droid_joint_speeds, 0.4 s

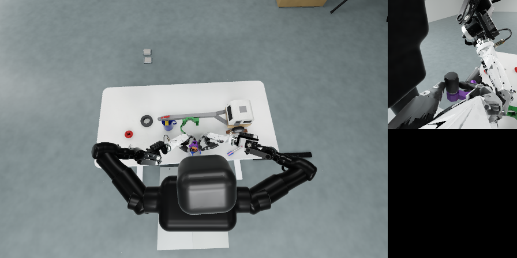R joints 59 -56 12 114 -43 13 7, 254 -20 251, -51 82 -25, 86 52 -5, 20, tips -17 121 198, -18 161 214, -29 117 165, -49 121 160, -70 124 156. L joints -82 42 26 -121 49 31 9, 291 8 156, -22 -84 -50, 97 -25 1, 39, tips 19 100 206, 21 169 209, 30 114 158, 51 119 153, 72 125 149. Camera 2 26 1207, 35 -1 -94, 0 -100 1

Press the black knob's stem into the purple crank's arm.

[0.01, 0.14, 0.00, 0.10, 0.01, -0.16, -0.17, 1.00, 0.000, 0.000, 0.000, 0.000, 0.000, 0.000, 0.000, 0.000, 0.000, 0.000, 0.000, 0.000, 0.000, 0.000, 0.000, 0.08, 0.03, -0.09, 0.00, 0.07, -0.05, 0.05, 1.00, 0.000, 0.000, 0.000, 0.000, 0.000, 0.000, 0.000, 0.000, 0.000, 0.000, 0.000, 0.000, 0.000, 0.000, 0.000]
